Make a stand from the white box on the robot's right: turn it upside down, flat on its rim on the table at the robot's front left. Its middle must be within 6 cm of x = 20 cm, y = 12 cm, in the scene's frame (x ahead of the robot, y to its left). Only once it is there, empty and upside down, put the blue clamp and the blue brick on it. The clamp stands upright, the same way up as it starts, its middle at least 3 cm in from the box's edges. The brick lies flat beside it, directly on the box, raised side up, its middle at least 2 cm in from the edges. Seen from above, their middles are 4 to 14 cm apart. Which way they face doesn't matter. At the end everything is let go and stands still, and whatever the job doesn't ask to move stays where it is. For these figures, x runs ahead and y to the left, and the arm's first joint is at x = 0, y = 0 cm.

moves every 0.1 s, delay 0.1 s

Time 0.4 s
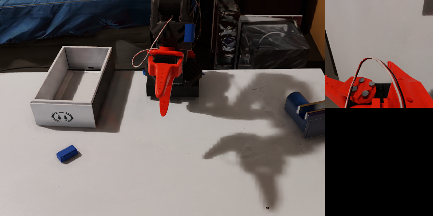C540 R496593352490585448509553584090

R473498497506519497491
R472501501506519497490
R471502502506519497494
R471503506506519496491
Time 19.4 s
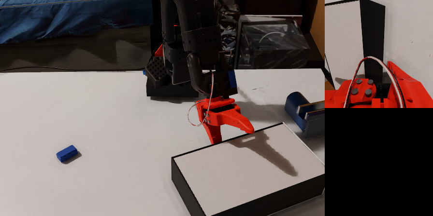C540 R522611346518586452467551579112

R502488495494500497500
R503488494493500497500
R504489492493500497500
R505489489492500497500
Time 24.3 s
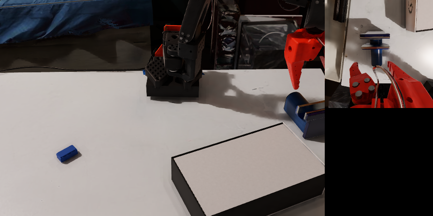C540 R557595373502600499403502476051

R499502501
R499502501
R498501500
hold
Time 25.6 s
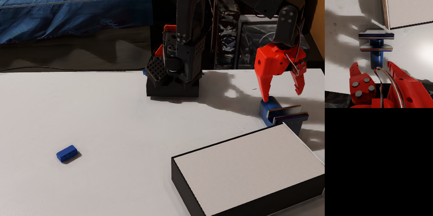C540 R544601372498600501402498478051

R499512499
R498512499
R498511500
R498507500
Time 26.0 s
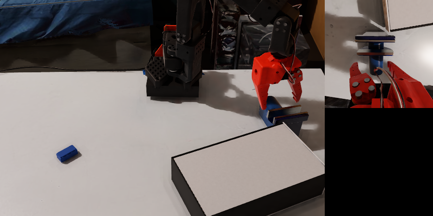C540 R545605371500600499402500478051

R498506500
R498508500
R498509500
R498509499
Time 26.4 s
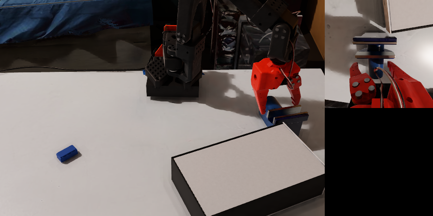C540 R545608371500600499402500478051

R498507500
R498504500
R499502500
R498502500
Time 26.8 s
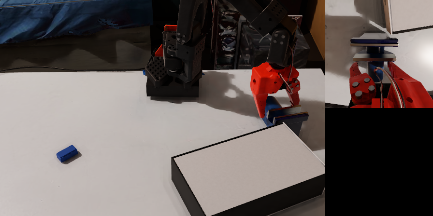C540 R545609371500600500402500478051

R499501499
hold
R499501500
R499501499
R498501500
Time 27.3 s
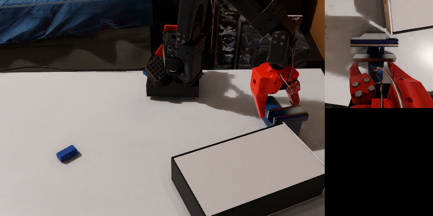C540 R544610371500600500402500478051

hold
hold
hold
hold
R503500500500501499483
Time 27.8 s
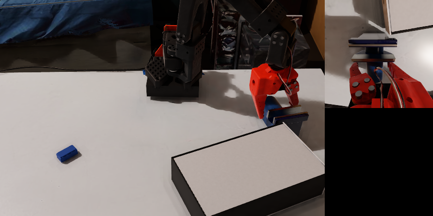C540 R544610371500600500402500479051

R507500501499501499483
R505500501500501499460
R503499500500501499463
R501500500500501500473
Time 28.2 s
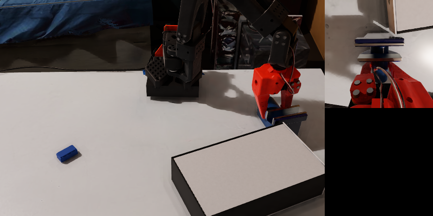C540 R546610372501600499402501478028

R501499500500501500472
R500499500500501500472
R499485502
R500469504500499500490
R501455504
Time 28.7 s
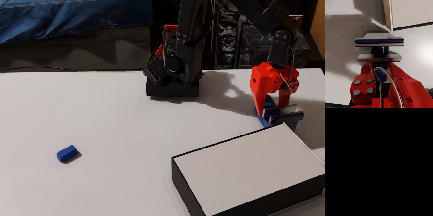C540 R541608375490599506403491479028

R511444497495498492490
R514453482493505489490
R508468471495512492490
R505482477496510494490
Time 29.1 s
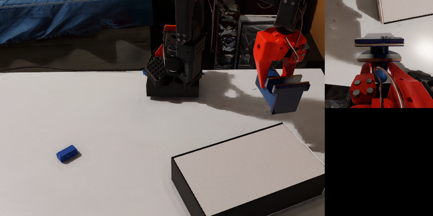C540 R543593370494600504401494486028

R503488476495509494490
R501492468495513494490
R502491473495511494490
R500490474494509494490
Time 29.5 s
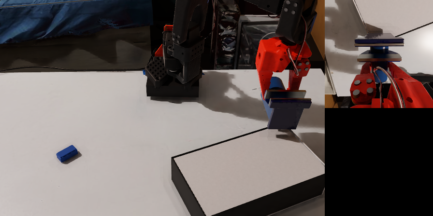C540 R541593360496600503400495503028

R496491469494512495490
R497490472494511495490
R496490475494509495490
R495490476494508496490
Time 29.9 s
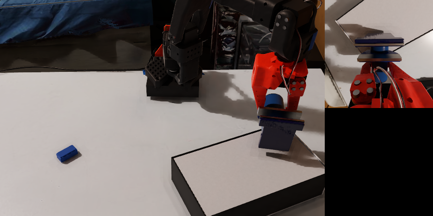C540 R539594352496600503401496516028

R493490475494509496490
R497489481493507496490
R500492486494504496490
R500495488495503497490
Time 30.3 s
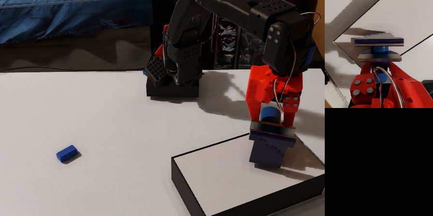C540 R536595345496600503404496527028

R499495488495503497490
R500494489495502497490
R501496491496501498490
R501498493497501498490
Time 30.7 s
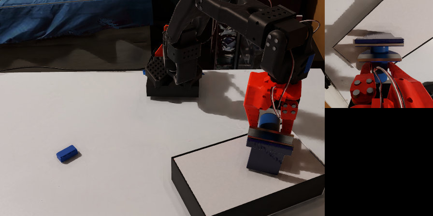C540 R535596343496600503405496530028

R501500495497501498490
R501502496498500499490
R500501496
R500499496
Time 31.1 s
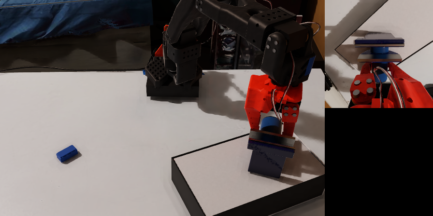C540 R535596342497600502405497530028

R501498497
R501498497
R501498496
R500498496
R501498497
R500498497
R500498497
R500499498
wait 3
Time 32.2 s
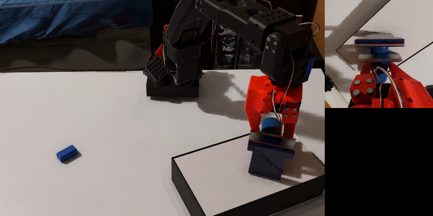C540 R535596342498600501405498530028

hold
R500500501500500500514
R500500500500500500513
R500500500500500500512
R502501503
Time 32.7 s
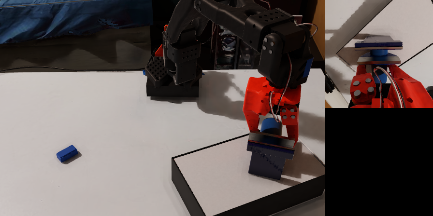C540 R535596341499600499405499532040

R501501503
R500500502
hold
R499500502501501500505
R497500503501501500505
R497486502497501498500
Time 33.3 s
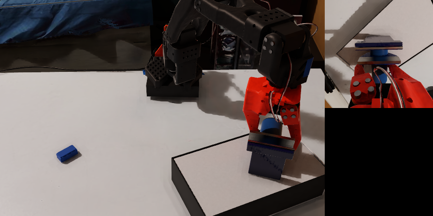C540 R535596341499600499405500532044

R498474501494500497500
R499466502491500495500
R499463501488500493500
R499477500491500495500
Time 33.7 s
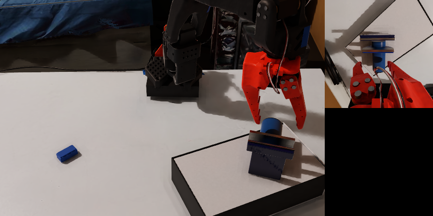C540 R535583341506599486406511531045

R499494500
hold
hold
R485502494501504501500
R471504488502506503500
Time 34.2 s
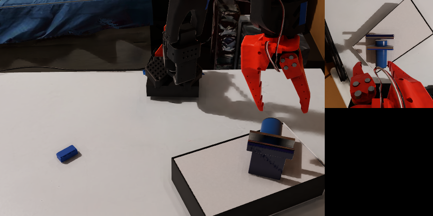C540 R533581340507598483406513533045

R467504486502506503500
R468504489502506503495
R466505492503507503495
R466505493503506502500
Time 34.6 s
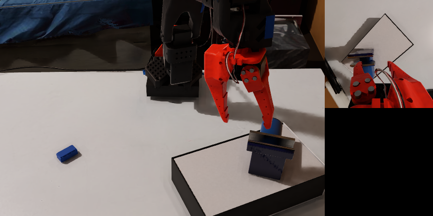C540 R519582335502598483410510542041

R466507495503506502500
R465508497503506502500
R466508498503506502500
R466511501504506501495
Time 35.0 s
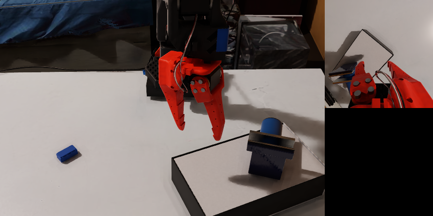C540 R504584333498599485414506551040

R466512504504507501495
R467513505504506501500
R468514507504505500500
R467515509504506500500
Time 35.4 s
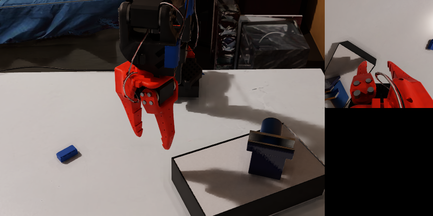C540 R492587334495599489418503558036

R469516510504506500500
R470516513504506499500
R471517515505506499500
R472517515504505499500
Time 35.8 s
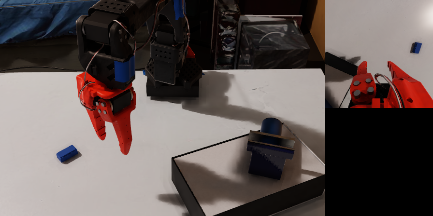C540 R479593338494600493424500565036

R474518517504505498500
R474518519504506498500
R477516518503505498500
R486511512502503499500
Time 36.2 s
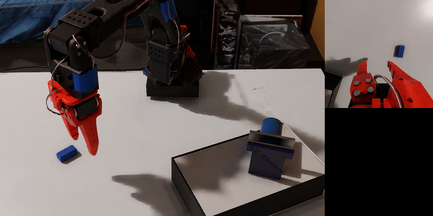C540 R466599345495600498430499572036

R490510511502502499495
R490510512502502498495
R490510512502503498500
R493508510502502499500
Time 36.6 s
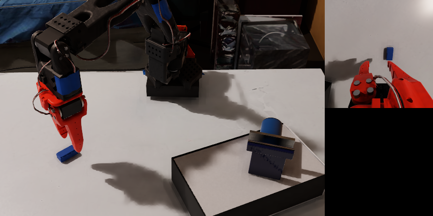C540 R462602349496600499433498574032

R494507508501502499500
R495506507
R496506507501501498500
R497506507
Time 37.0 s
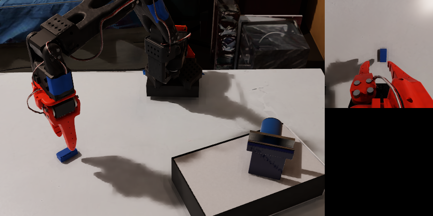C540 R459604352497600500435498576031

R496506506
R496505505501501499500
R498504504
R499502502
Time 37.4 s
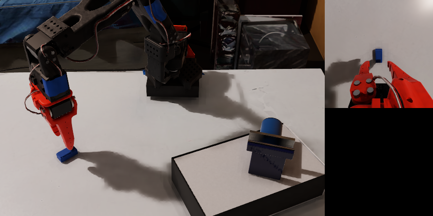C540 R458606354498600501436498577031

R500502501
R500502501
R500502501
R500502502
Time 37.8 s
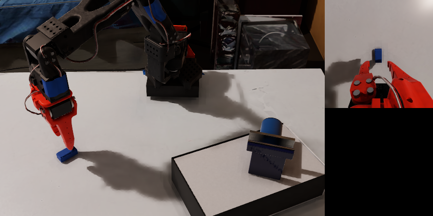C540 R458606354499600501436498577031

hold
hold
hold
R500505500
R500509500
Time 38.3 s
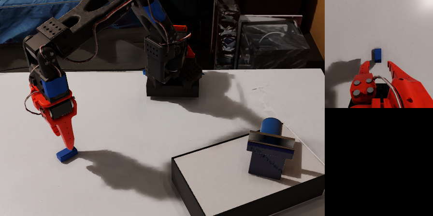C540 R457606353498600501436498577031

R501510501
R502509501
R502506501
R502506501
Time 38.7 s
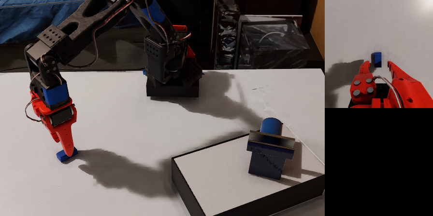C540 R457609353498600500436498577031

R502507501
R502508501
R502506501
R502504501
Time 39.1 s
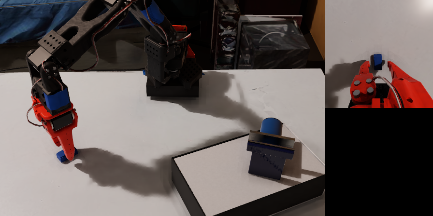C540 R457612353498600500436498577031

R502502501
R501501501
R502501501
R502501501
hold
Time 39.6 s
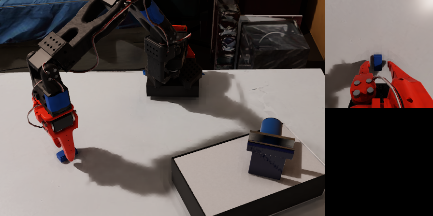C540 R457612354498600501436498577031

hold
hold
R503500497500500500487
R505500495500500500487
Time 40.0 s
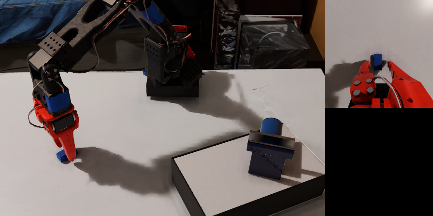C540 R458612354498600501436498577029

R503500496500500500472
R501500498500500500479
R500500500500501500486
R500500499500501500486
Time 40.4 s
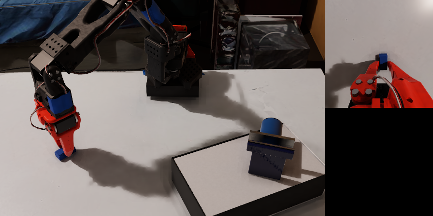C540 R458612353498600501435498576014

R500500499500501500486
R506487494500497501490
R512473487499492501490
R519473480499488501490
R521480477498485502490
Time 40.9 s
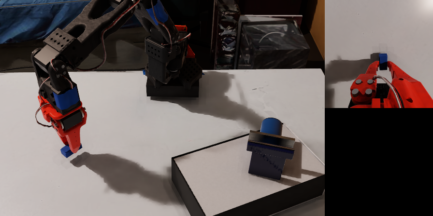C540 R463608350500600503429498571014

R518486481498488502490
R519485483498488502490
R524485481499486501490
R520486483498488501490
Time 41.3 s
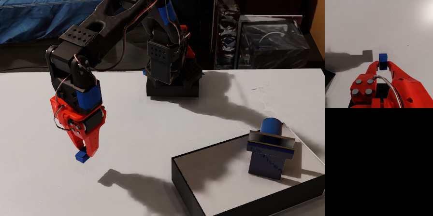C540 R473602342498600502416498554014

R521487486498488501490
R527486486498486501490
R523487487498488501490
R524488489497488501490
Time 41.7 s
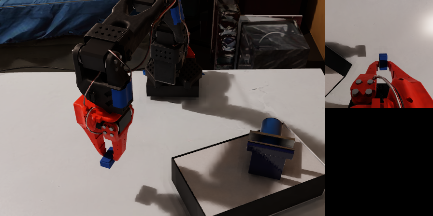C540 R482598337497600500408498538014

R530489489498485501490
R525490491498488500490
R525493492498488500490
R532495494499485500490
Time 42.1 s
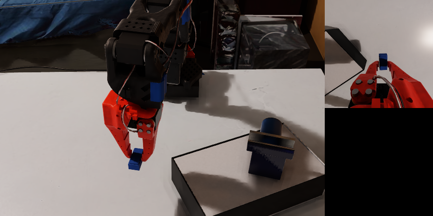C540 R493595333497600497402498521014

R526496495499488500490
R525498498500488500490
R529499499500487500490
R527499499500488500490
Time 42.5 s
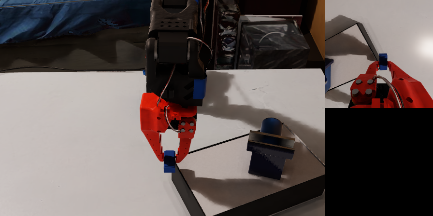C540 R506594332498600496400498501014

R521501500500491500490
R518502501500492500490
R515503501500493500490
R512503501500495500490
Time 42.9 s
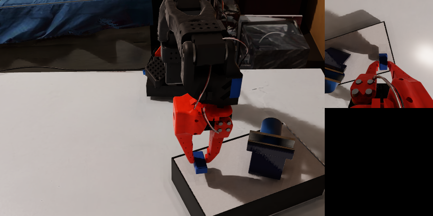C540 R512595332498600497400498491014

R510502500500495500490
R506500500500497500490
R503503500
R502504498
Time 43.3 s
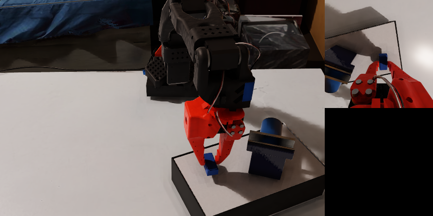C540 R515596333498600498401498486014

R502506499501499500490
R502507500
R502505500
R501501499
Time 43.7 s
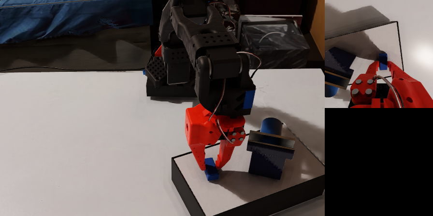C540 R515599332498600499401498485014

hold
hold
hold
R501500500500500500514
R501500500500500500511
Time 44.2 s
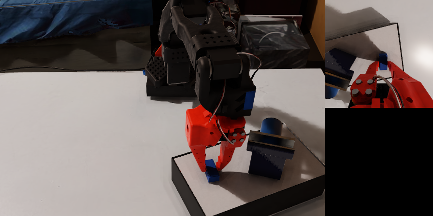C540 R515599332498600499401498485015

R501500500500500500509
hold
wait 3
R498499500500501500505
R496499499500502500505
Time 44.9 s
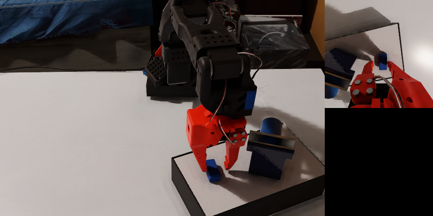C540 R516599332498600499401498485026

R491482504496503499507
R488466509491504499505
R478463520488509498514
R471470532489513499512
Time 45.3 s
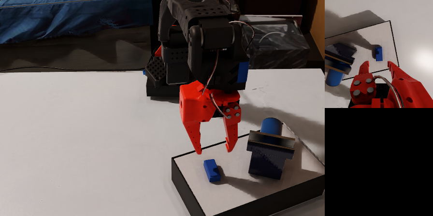C540 R513590335499600490401498489034

R480485521493509500508
R494498506
R498501501
hold
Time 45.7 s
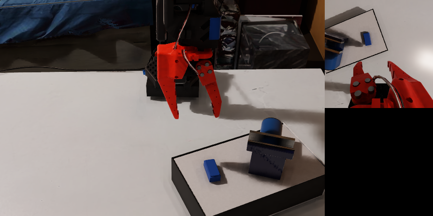C540 R507584342498598482400498499044

hold
hold
hold
hold
hold
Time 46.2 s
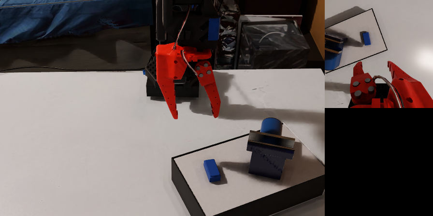C540 R507584342498598482400498499044

hold
hold
hold
hold
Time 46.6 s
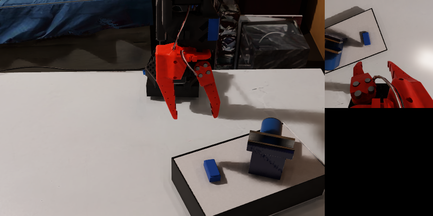C540 R506584342498598482400498499044

hold
hold
hold
hold
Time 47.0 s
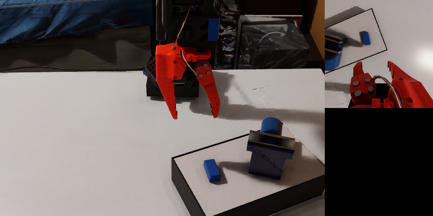C540 R506584342498598482400498499044

hold
hold
hold
hold
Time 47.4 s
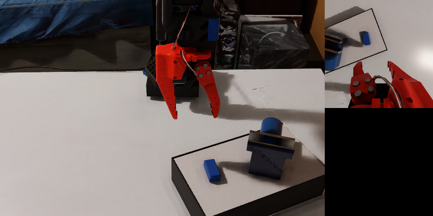C540 R506584342498598482400498499044

done
